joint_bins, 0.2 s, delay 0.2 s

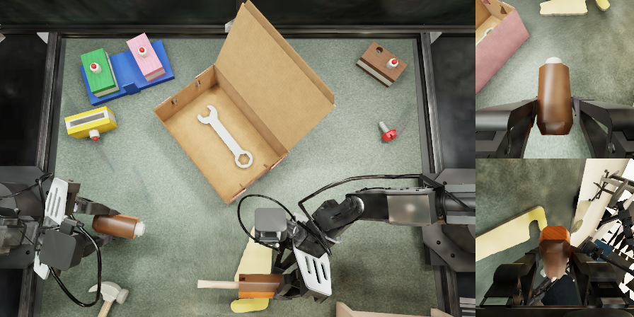R joints -3 5 40 78 41 -51, -118 -65 106, -62 50 -61, -70 -1 71, 36. L joints -12 -44 70 17 28 -7, -15 233 110, -2 -63 -77, -97 21 -15, 36. Camera -1 2 712, 18 1 -98, 1 -100 0

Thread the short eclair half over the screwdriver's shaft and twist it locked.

128 128 128 128 128 128 0 87 169 114 180 163 49 0
